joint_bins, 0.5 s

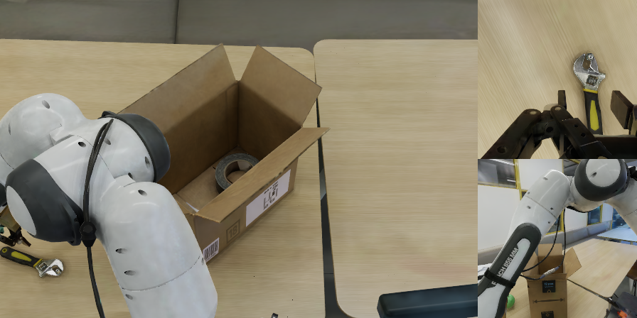R joints 33 40 21 -105 -24 130 0, 375 455 136, -5 -20 -98, -93 38 -3, 52. Camera -196 -58 1300, 57 5 -82, 9 -100 0

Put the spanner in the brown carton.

132 142 128 135 121 134 119 148
